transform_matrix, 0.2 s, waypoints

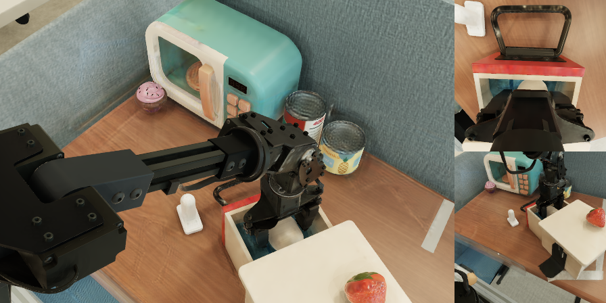R 331 -39 71, 0 0 -100, 92 -40 0, 47. Camera 60 -192 600, 47 41 -78, 66 -75 0
matrix: 0.403 0.915 0.000 0.331 0.915 -0.403 0.001 -0.039 0.001 0.000 -1.000 0.071; gripper: 0.047

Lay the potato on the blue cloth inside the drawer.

matrix: 0.398 0.917 0.001 0.333 0.917 -0.398 -0.019 -0.036 -0.017 0.008 -1.000 0.097; gripper: 0.048
